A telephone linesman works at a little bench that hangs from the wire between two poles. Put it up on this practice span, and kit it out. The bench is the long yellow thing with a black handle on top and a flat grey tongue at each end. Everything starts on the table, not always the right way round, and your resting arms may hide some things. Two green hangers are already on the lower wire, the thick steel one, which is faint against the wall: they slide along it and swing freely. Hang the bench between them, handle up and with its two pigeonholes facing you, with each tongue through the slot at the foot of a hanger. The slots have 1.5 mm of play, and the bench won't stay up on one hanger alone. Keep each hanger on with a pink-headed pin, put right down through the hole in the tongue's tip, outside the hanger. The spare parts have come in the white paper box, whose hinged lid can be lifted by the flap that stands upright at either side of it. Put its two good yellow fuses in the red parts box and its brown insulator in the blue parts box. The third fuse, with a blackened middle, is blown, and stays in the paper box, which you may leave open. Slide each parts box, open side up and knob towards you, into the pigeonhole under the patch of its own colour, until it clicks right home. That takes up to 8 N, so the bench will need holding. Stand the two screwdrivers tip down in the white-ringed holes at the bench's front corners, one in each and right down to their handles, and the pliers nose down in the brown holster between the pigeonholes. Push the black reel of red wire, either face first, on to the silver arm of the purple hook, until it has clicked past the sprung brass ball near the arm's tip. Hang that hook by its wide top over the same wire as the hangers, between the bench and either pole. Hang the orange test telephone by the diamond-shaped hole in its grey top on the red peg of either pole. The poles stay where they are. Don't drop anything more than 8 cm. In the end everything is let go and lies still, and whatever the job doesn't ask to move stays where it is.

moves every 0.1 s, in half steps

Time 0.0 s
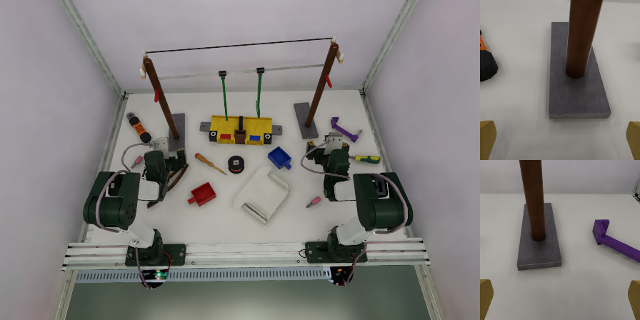C560 R576713391501532595600498500093 L424722389496541591600494507094

R499470494502500501500
R495442487
R494416483507502502500
R476412494509500502500
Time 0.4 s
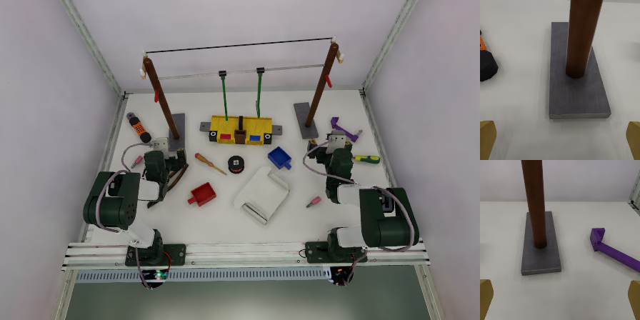C560 R575705388500529596600499500093 L424722389496541591600494507094

R460428504
R440452517497500503493
R434458523496502501493
R439462526496504501500
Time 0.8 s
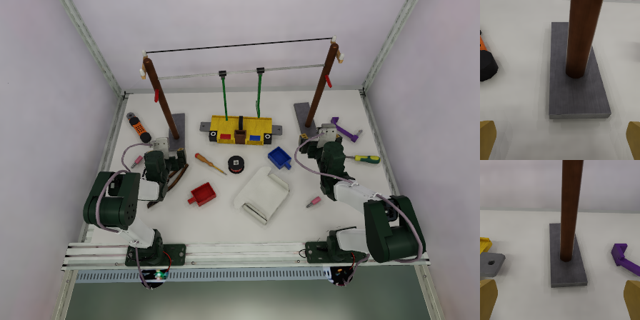C560 R563698390494529595600499506087 L424722389496541591600494507094

R443456527500506500494
R447456526500508502494
R445448526502508501500
R466456521502508501500
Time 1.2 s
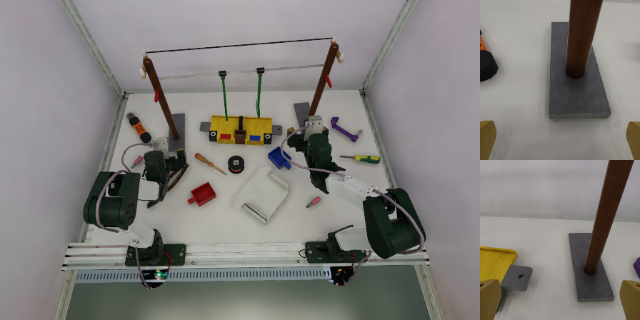C560 R552692394492529595600499509081 L424722389496541591600494507094

R453446525504506501493 L504456493504498499500
R431438530504506501493 L508412483506498499500
R402424535507502502490 L528388489510496499500
R394414537509500504493 L550386502514494498500
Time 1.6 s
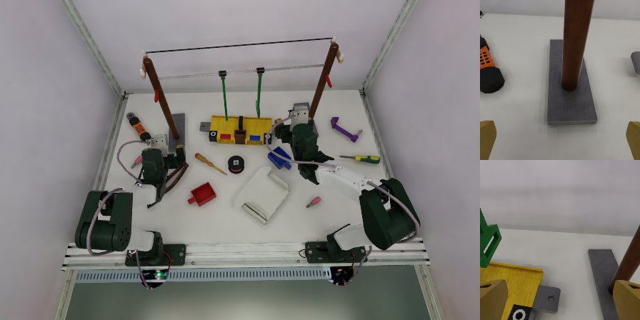C560 R537683399488527596599499513070 L428710387497537593600494506094

R417426531507504502490 L564422515506494500492
R433438528504506501493 L558448516500490502492
R440446526502506501500 L552448518502486501495
R463462518502506500500 L529454515504486501500
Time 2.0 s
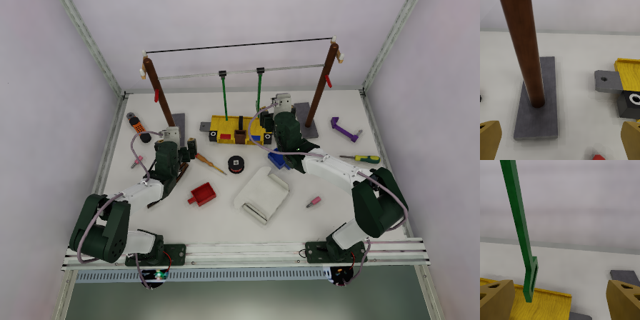C560 R524674403485524596599500516062 L440702389498535593600495504086

R468466519502506500500 L532452519506486500493
R469468522502506500500 L538454519505486503494
R457460527 L554444525507488502500
R465464540504502499500 L560434526511490501494
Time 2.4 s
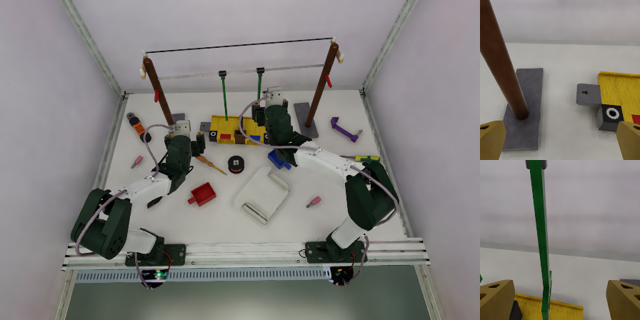C560 R517671407484523596599499516062 L449696392496533594600496505078

R480472551 L554430525511488501494
R491482560501502498500 L553432523511486501500
R493488547 L536446518508488500500
R496488550 L535446516508488500493
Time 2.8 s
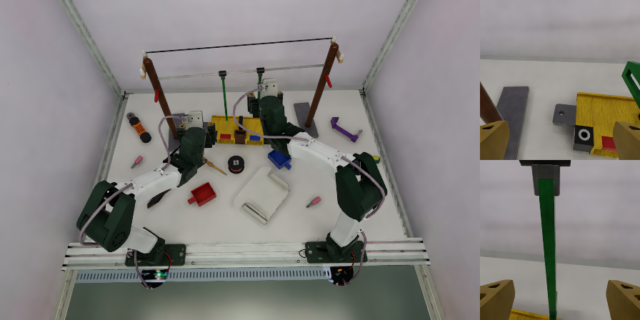C560 R515669414486523596599499515062 L459688395495529596600496506073

R492486556 L539446517509488502493
R488484567 L557434521511490501500
R491488552 L543444516509492502500
R493492539 L537444515509490502494
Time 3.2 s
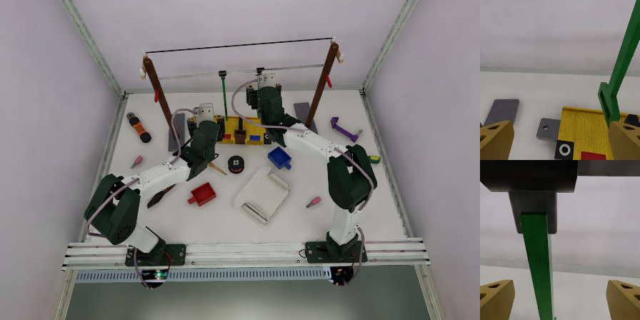C560 R514669422486522596599500514062 L468681398494524597600497507066

R495492530 L539444517510490506494
R496488532 L556436519510492508500
R499488527 L545448513508492506500
R511490518 L540448519508492506500
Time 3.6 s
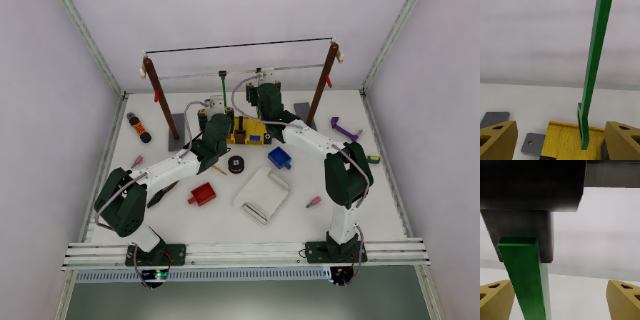C560 R514669426486523596599500514062 L476674400493520598600497508062

R519488512503500497500 L538446527506492509500
R517488508 L531458523506492507500
R541480506506502499492 L517470541503496505500
R560472501508504500492 L499484560500496506500
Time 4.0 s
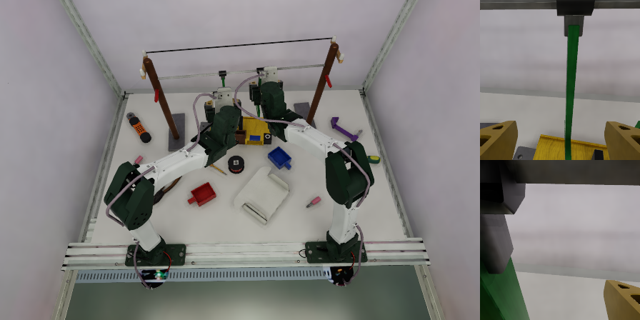C560 R517671427487524596599499514057 L482668405491517598599497510062

R558468500509504502495 L496486559500498506500
R566454500511504503493 L493490570
R568452501511504503493 L497490575
R562452499513504503500 L504488571
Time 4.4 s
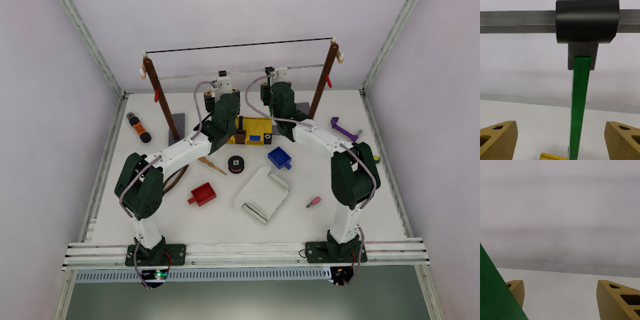C560 R527672428490525596599499511048 L481668416487516598599498513062

R572450500513506503494 L501492560500506502500
R577450501513506503494 L499494546499506502500
R587454502513508503490 L484482527502506501495
R594458503513508501493 L469470510506506499495
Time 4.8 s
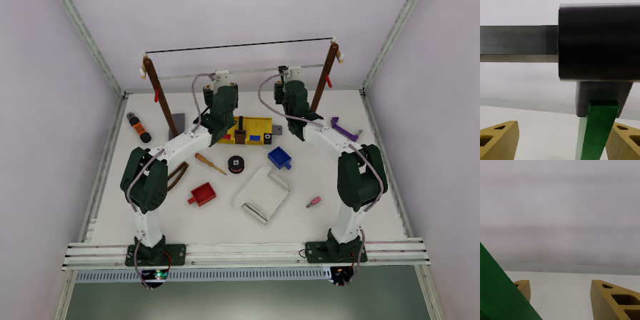C560 R539672429494525597600499506038 L479668422488517598599498513059

R566456502513506501500 L473472501506506499500
R554456503513504501494 L463470493508506498486
R542456504513502501494 L456458489510506498486
R547458505511502501500 L445452487512504497493
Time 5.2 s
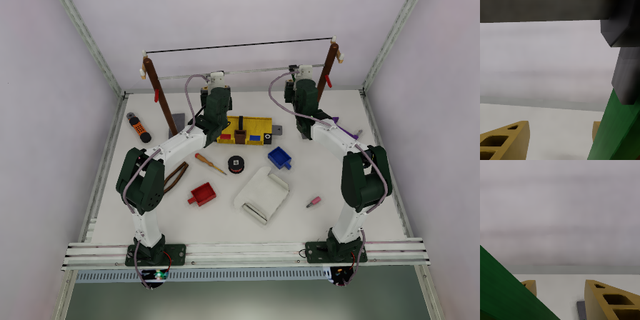C560 R546672430497525597600500504032 L474671422489519598599499511044

R544458503511504501500 L452450490512502497500
R532460502511504501500 L461450491511502495486
R518460497511502501500 L469452493511504495486
R512462497511500501500 L469452493511502495492
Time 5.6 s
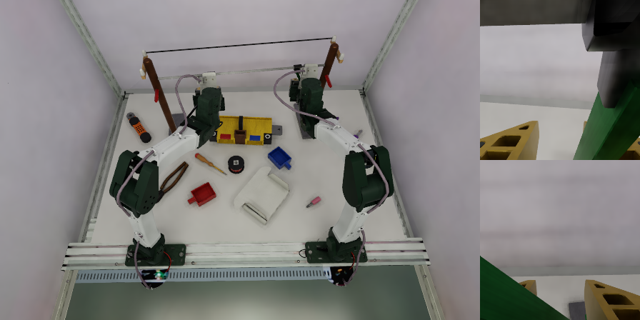C560 R550671431499525597600500502031 L468671422489520597599499511031

R510462498511500501500 L469452493513502495500
R510462498511500501500 L471454493513502495500
R510460498511500501500 L471454493512502497500
R510460498511500501500 L471454493512502497500
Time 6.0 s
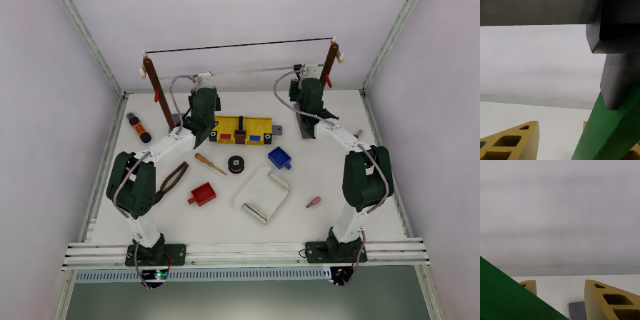C560 R550671431498525597600500502031 L465671422489520597599499511030

R510460498511500501500 L476454494512502497500
R510462498511500501500 L482454492512502497500
R510462498511500501500 L486454493512502497500
R510462498510500499500 L490454494512502497500
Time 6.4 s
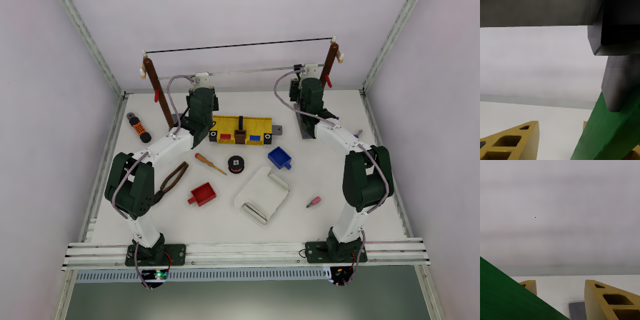C560 R550671431498525597600500502031 L463671422489520597599499511030

R509462496510502499500 L490454494512502497500
R509462496510502499500 L490454494512502497500
R509462496510502499500 L490454494512502497500
R509462496510500499500 L490454492512500497500
R507462496510500499500 L490454492512500497500
R507462496511500501500 L490458494512500497500
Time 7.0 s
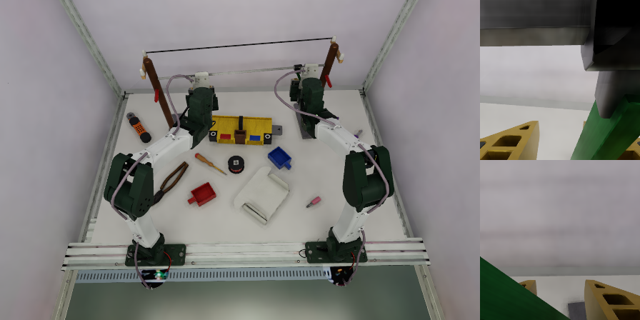C560 R551671431498525597600499502031 L463670421490519598599498511030

R507464496511502501500 L491464496510500498500
R507464496511502501500 L491468496510500498500
R507464496511500501500 L491468496510500498500
R505464497511500501500 L491468496510500498500
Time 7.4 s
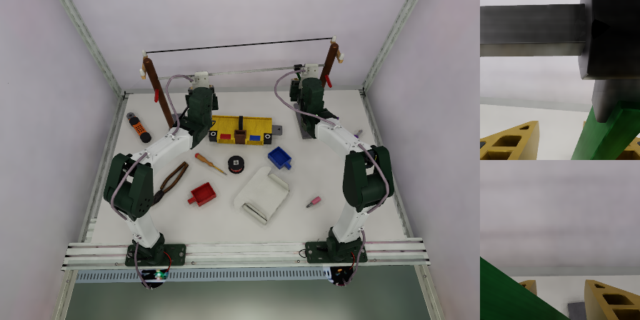C560 R551671431498525597600499502031 L463669421490519598599498511030

R505462497511500501500 L491468496508500498500
R505464497511502501500 L491470496508500498500
R505464497511502501500 L491470496508500498500
R505464497511500501500 L491468496508500498500
R505464497511500501500 L491468496508500498500
R505464497511500501500 L491468496508500498500
R505464497511500501500 L491470496508500498500
R505464497511500501500 L491470496508500498500
R505464497511502501500 L493470496507500496500
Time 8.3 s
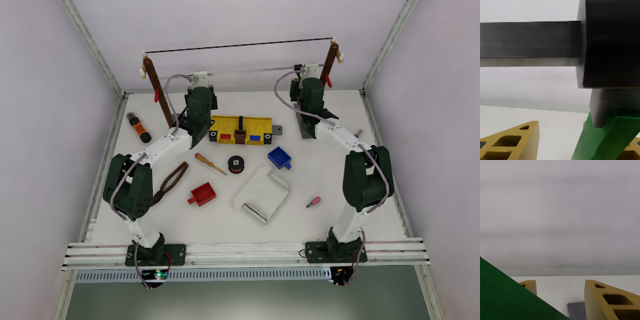C560 R551671431498525597600499502031 L463669421490518598599498511030

R505464497511502501500 L495474497507500496500
R505464497511500501500 L495478497505500497500
R505464497511500501500 L495478497505500497500
R505464497511500501500 L495478497505500497500
R504464493511500501500 L504482468507498496505
R506464490511502501500 L513484439507496494505
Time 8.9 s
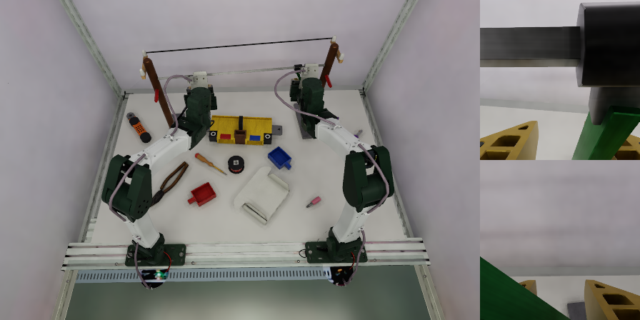C560 R551671431498525597600499502031 L462668420490518598599498511033

R505464488511502501500 L520488431506496492500
R507464486511500501500 L524488424506496492505
R506464484511500503500 L519498421505494495505
R505464486511500503500 L507508438503492495500
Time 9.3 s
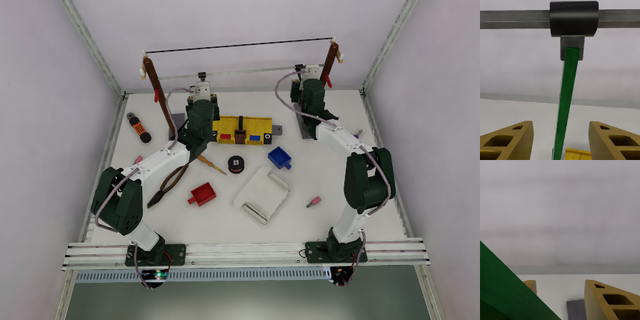C560 R551671429498525597600499502031 L466667407492516598600497509039

R505464488511502503500 L515516447501494498500
R505466486511502501500 L521524453503494497500
R505466488511502503500 L534550464500498500500
R504466491511502503500 L543564481498500500500
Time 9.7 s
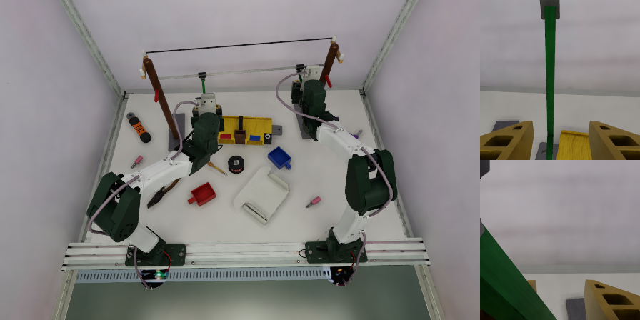C560 R551671428498525597600499502031 L470672400493516598600498507039

R503468495511502501500 L545570497498500500500
R503468495511502501500 L538568505
R503468495511502503500 L544584503494500501500
R503468495511502501500 L551586499496502501500
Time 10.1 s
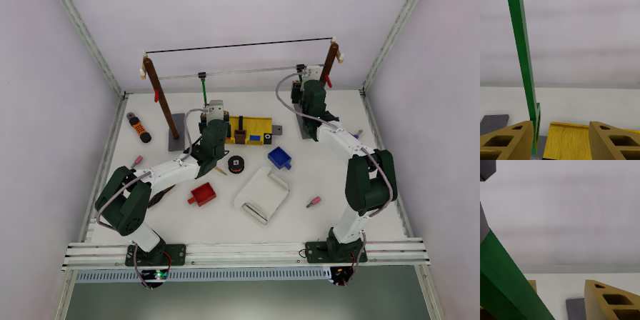C560 R551671428498525597600499502031 L476679400496517599600499505039

R503468495511502501500 L559590497498504500500
R503468495511500501500 L545574497
R503468495511502501500 L545572497498502500500
R503468495511502501500 L547570498500502498500
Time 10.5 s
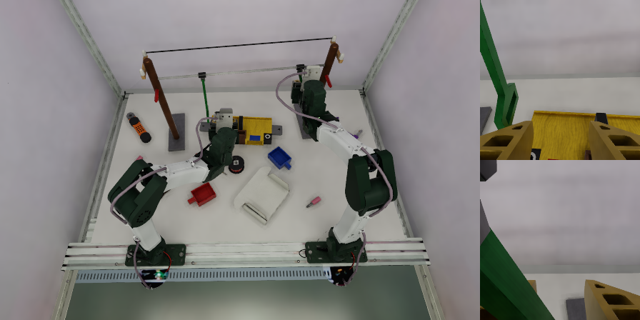C560 R551671428498525597600499502031 L484688400500517599600499501039

R503468495511502501500 L557582498500504498500
R503468495511502501500 L545574497
R503468495511502501500 L546556501501504496505
R503470495509500502500 L547536507504504493505
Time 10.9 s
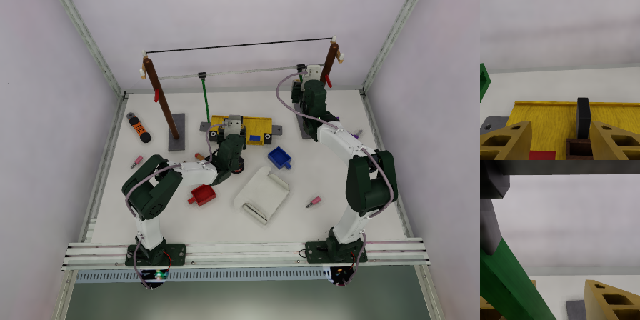C560 R552669428498523597600499502031 L490697400503517598600499497042

R503476497507502502500 L554534509504506493500
R502484500 L554532509502508493500
R502492500 L541522514502506493500
R502492500 L528518520502504493500
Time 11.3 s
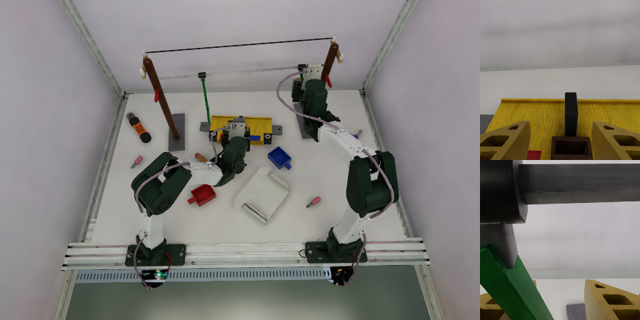C560 R552668428498522598600499503031 L494700401505516599600498495044

R502492500 L520520522
R502492500 L518526520
R502492500 L514526521500502500500
R502492500 L510526522
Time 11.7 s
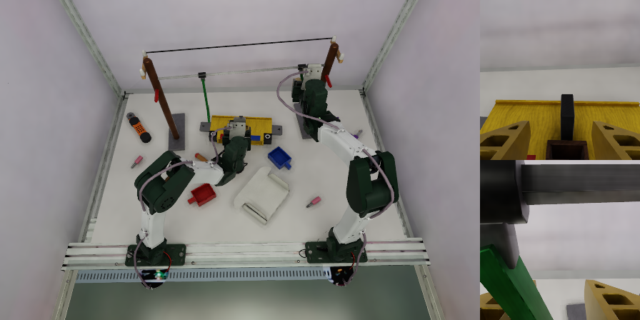C560 R552668428498522598600499503031 L494701402506515599600497495044

R502492500 L508526525
R502494500 L511522520
R502494500 L514520515
R502494500 L517516510
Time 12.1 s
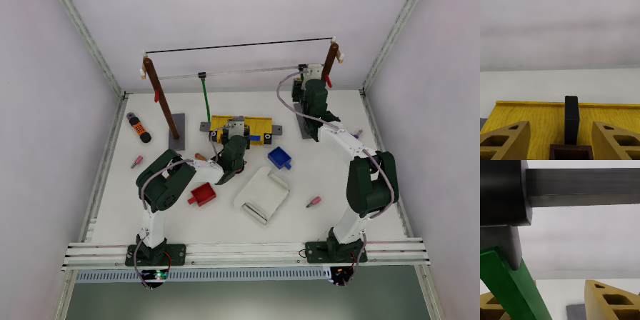C560 R552667428498522598600499502031 L493702404505515599600496495044

R500494500 L517516508
R500496502 L517518508
R500496500 L517518508
L517518508
R500496500 L517518508
L517518508
L514518507
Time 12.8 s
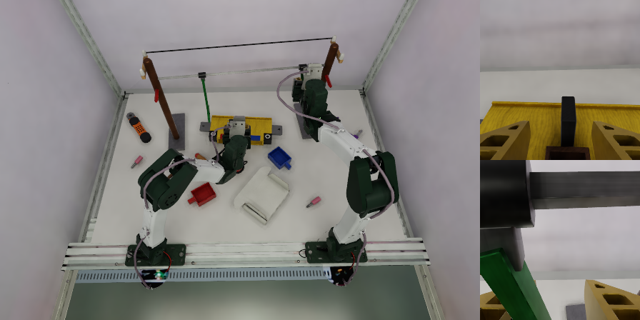C560 R552667427498521598600499502031 L495703405506515599600496495044

L509512504
L504504501
L504500501
hold
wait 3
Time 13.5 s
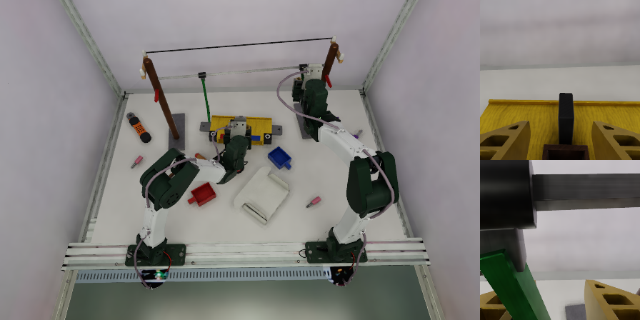C560 R552667427499521598600499502031 L495704405506515599600497494044

hold
hold
hold
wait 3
R497502472500492500506 L506514515
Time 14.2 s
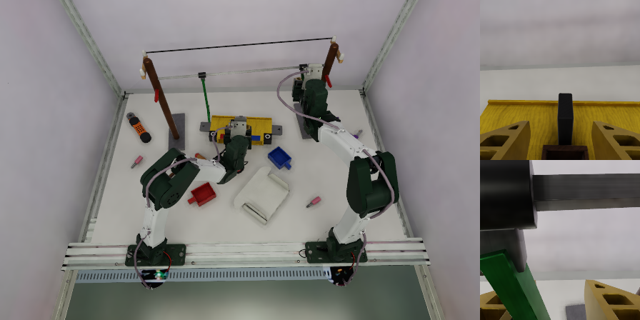C560 R552667427499521598600500501032 L496704405506515599600497494044

R493508442502484500506 L510528531
R493510440500482500500 L510530531500502500500
R489518433500476498500 L500530533
R487532433495472497500 L495520536
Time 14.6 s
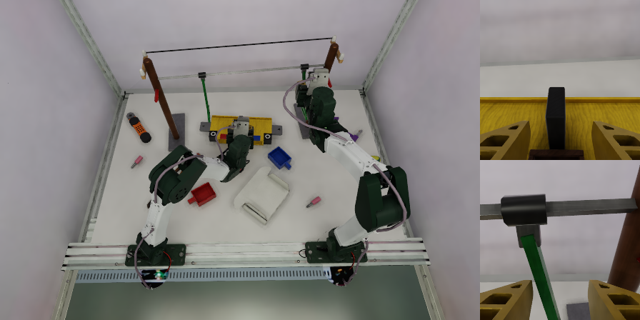C560 R553662417494515599600502505037 L498710410507516598600497493044

R487554441490474494500 L496508532
R502558444490466492500 L496512532
R514558443492458494500 L498518532
R517562446492458492500 L498518532
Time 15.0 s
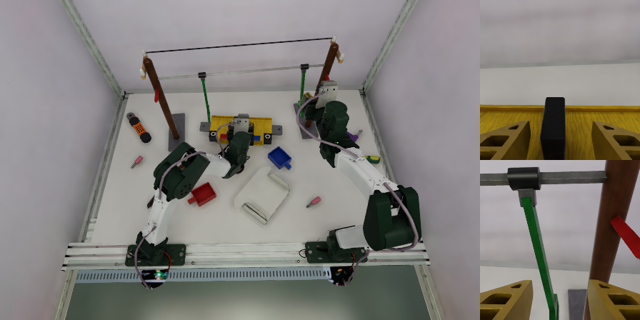C560 R559665406485515598599502514037 L498712415508515599600497493044

R515558445494452493500 L495514520
R508558444496444493500 L492506510
R506560449494448493500 L495500505
R506560445494446493500 L495498503
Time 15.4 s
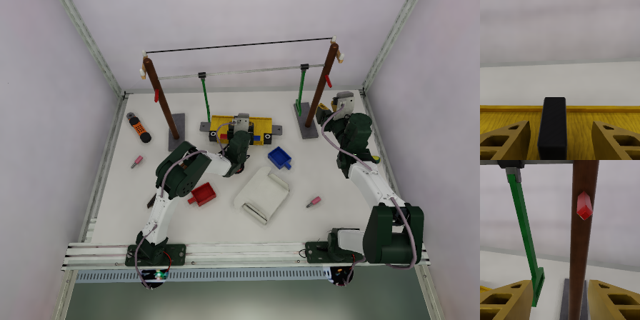C560 R568669399472513595596502528037 L498714416508515599600497493044

R498556443497444495500 L493500504
R497556441495444495500 L493500504
R491550455495454495500 L493500504
R481544459495456497500 L493500504
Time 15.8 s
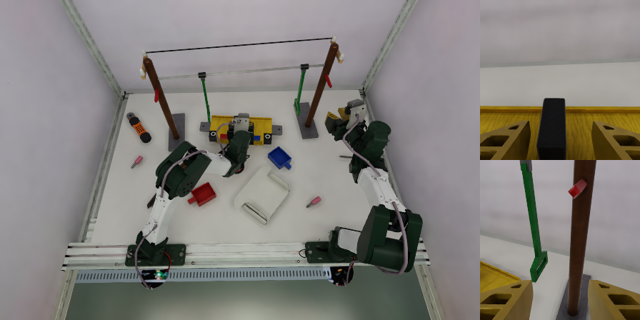C560 R573671393458512590590500543037 L498713416508515599600497492044

R482546461493460498500 L493502504
R493550463491464498500 L493502504
R494550467492468500500 L493500504
R490552469490470501500 L494502501
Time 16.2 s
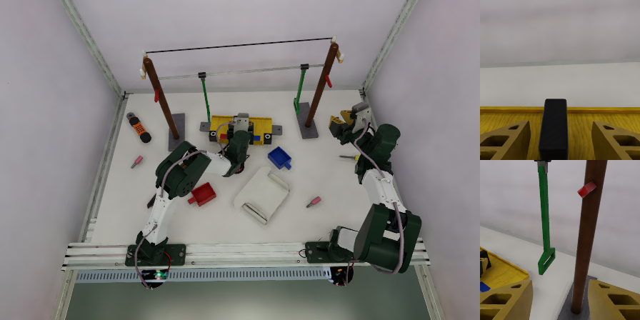C560 R575671389449510586586498551037 L498713417508515599600497493044

R489554472488472501500 L494500501
R492554475488474501500 L494502501
R492556475486476503500 L494500501
R492558477486478503500 L494502501
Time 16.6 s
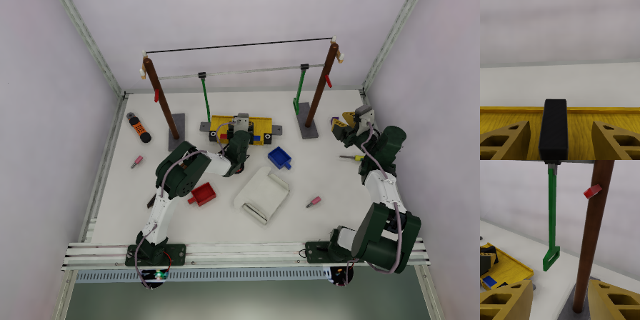C560 R576670386444509583583495556037 L498713417508515599600497493044

R491560482484480504500 L494502501
R488558486484482504500 L494502501
R487558491483486504500 L494502501
R488558493483486504500 L494502501
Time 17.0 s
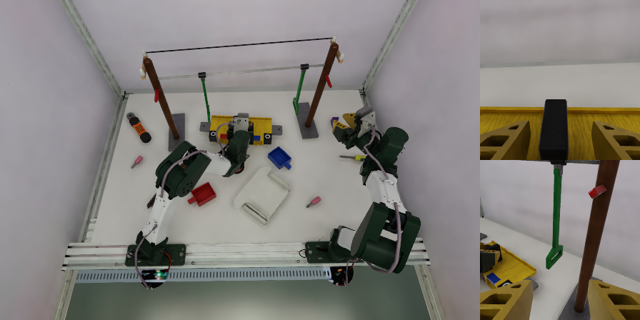C560 R576671385442508581581494558037 L498713417508515599600497493044

R490558494483488506500 L494502501
R490558494481488507500 L496502501
R490558494481488507500
R490558494481488507500
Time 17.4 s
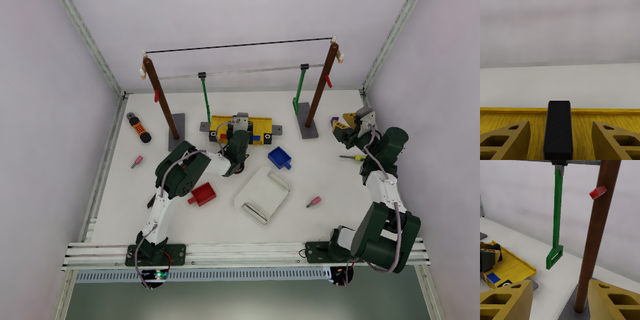C560 R576671385442508581581494559037 L497713417507515599600496493044

R490558494481488507500
R490558494481490507500
R490558494481490507500
R492558494481490507500
R492558494481490507500
R490558494481490507500
R490558494481490507500
R492558494481490507500
R492558494481490507500
R490558494481490507500
R492558494481490507500
R492558494481490507500
R492558494481490507500
R492558494481490507500
R490558494481490507500
R492552494483490506500
R495534495486492503500
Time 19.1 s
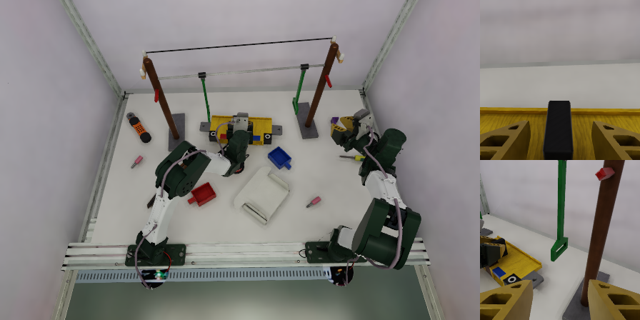C560 R575675385440510579579497561037 L497713417507515599600496493044

R495524495490494502500
R495524497490496502500
R495522497491496504500
R495522497491496504500
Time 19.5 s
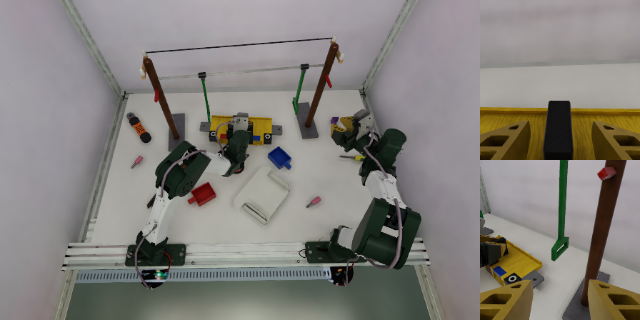C560 R575675385439510579579497561037 L497713417507515599600496493044

R495524497491496504500 L500502500500500502460
R495522497491496504500 L500502500500500502460
R495522497491496504500 L500502500500500502478
R495522497491496504500 L501502498500500500485
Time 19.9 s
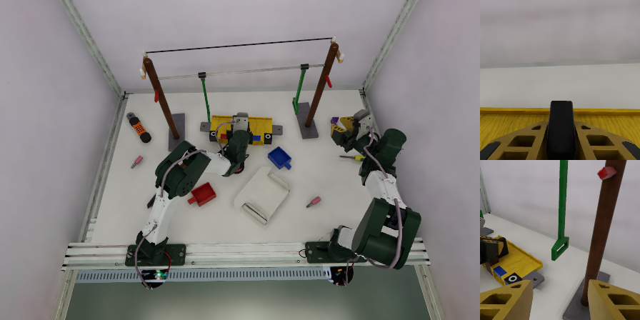C560 R575675385439511579579497561037 L497713417507515599600497493016

R495522497491496504500 L502502500500500500485
R495522497491496504500 L501502498500500500485
R497520497491496504500 L500462498
R497516497492498502500 L499424496
R498510499494498501500 L499414496
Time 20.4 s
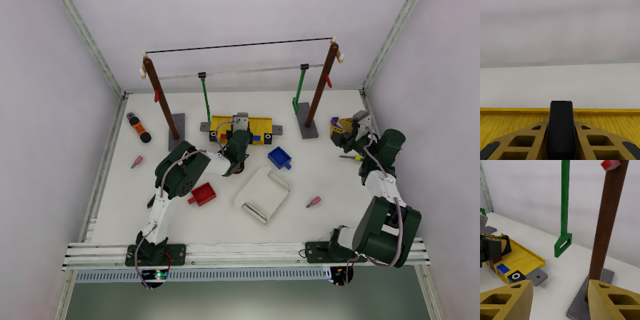C560 R575677385438511578578499563037 L497713417507515599600497493016

R500508498 L500404498
R500506498 L502408501
R500506498 L505412503507500496490
R500506500 L505412505511500495490
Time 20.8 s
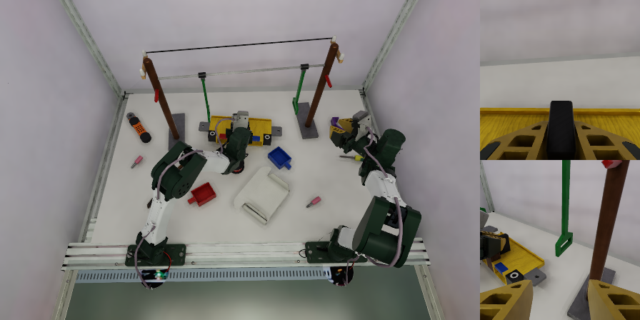C560 R575677385438512577578500563037 L497712416507520598600500493016

R500506500 L505414503511500493490
R500506500 L503414503513500493490
R500506500 L503414503513500493490
R500506500 L505414503513500493490
R500504500 L505414503513500493490
